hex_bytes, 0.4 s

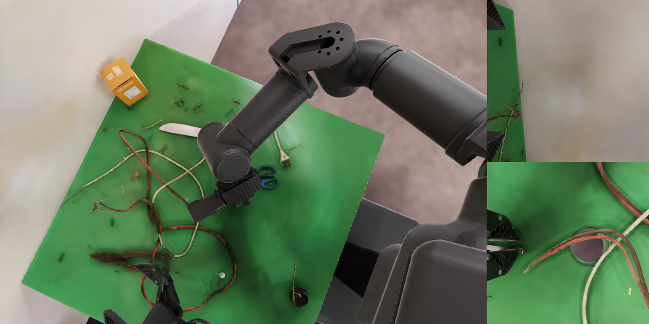R -18 905 53, -1 100 0, -49 0 87, 11. L -273 700 -158, -82 25 51, 53 -2 85, 108. Camera 918, 0 99 15, 100 0 0

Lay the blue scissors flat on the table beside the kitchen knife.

6BC7EE7B67FB8038B96A0800800800800800800000
